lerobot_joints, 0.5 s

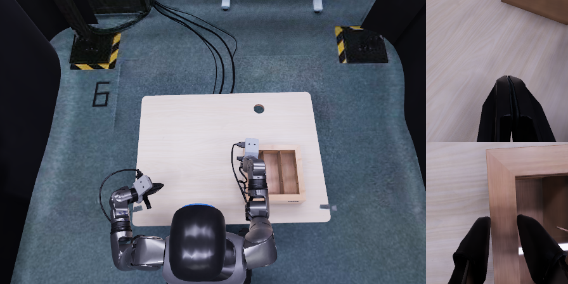R joints -45 -10 -9 20 21 75 -16, 348 -161 95, 47 -3 -88, -9 -100 -2, 24. L joints -5 35 13 8 -5 2 -73, 236 173 147, 40 -76 -52, -88 -48 2, 0. Camera -14 -33 1216, 37 1 -93, -2 -100 -2
{"right_j1.pos": -45.1, "right_j2.pos": -10.1, "right_j3.pos": -9.3, "right_j4.pos": 20.4, "right_j5.pos": 21.4, "right_j6.pos": 74.7, "right_j7.pos": -16.3, "right_grip.pos": 29, "left_j1.pos": -4.5, "left_j2.pos": 34.7, "left_j3.pos": 12.8, "left_j4.pos": 8.4, "left_j5.pos": -4.7, "left_j6.pos": 2.3, "left_j7.pos": -72.6, "left_grip.pos": 0}

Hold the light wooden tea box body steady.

{"right_j1.pos": -45.9, "right_j2.pos": -10.1, "right_j3.pos": -9.1, "right_j4.pos": 21.0, "right_j5.pos": 20.7, "right_j6.pos": 73.1, "right_j7.pos": -17.4, "right_grip.pos": 61, "left_j1.pos": -4.5, "left_j2.pos": 34.7, "left_j3.pos": 12.8, "left_j4.pos": 8.4, "left_j5.pos": -4.7, "left_j6.pos": 2.3, "left_j7.pos": -72.6, "left_grip.pos": 0}
